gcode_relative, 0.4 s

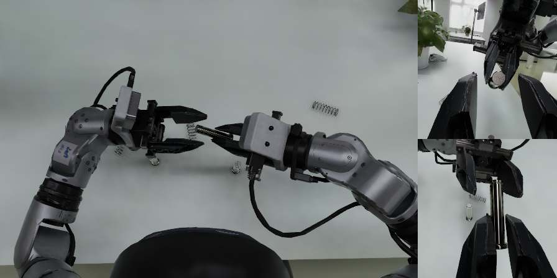R 237 -10 190, 28 87 -40, 96 -25 12, 12. L 244 23 200, -7 -97 23, -98 10 14, 37. Camera 99 7 718, 24 0 -97, 0 -100 0

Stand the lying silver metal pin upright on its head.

T1 G91 G1 X0.0 Y0.0 Z0.0 A0.0 B0.0 C0.0 S0.0
T2 G91 G1 X0.5 Y0.7 Z-0.1 A0.1 B0.1 C0.2 S0.0
